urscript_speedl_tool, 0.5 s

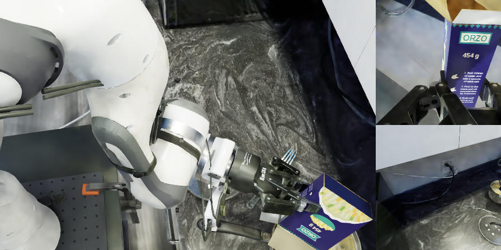R 229 735 300, 93 13 -35, 26 42 87, 40. Camera 943, 0 85 53, 100 0 0

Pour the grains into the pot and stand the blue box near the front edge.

speedl(in_tool([0.001, 0.000, 0.000, 0.00, 0.00, 0.00]), a=5)
rq_move(254)
